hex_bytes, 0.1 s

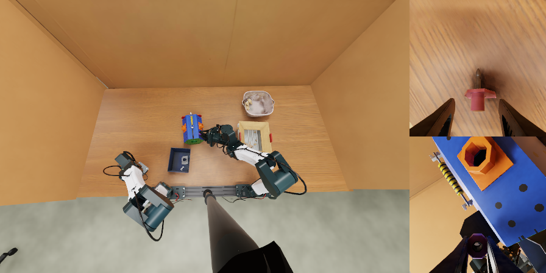R -20 758 299, -87 32 38, 7 83 -56, 19. L -391 862 78, -31 95 -4, 53 20 82, 43. Camera 896, 0 94 35, 100 0 0

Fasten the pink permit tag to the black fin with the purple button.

800800800800800800FFF800800800800800800941
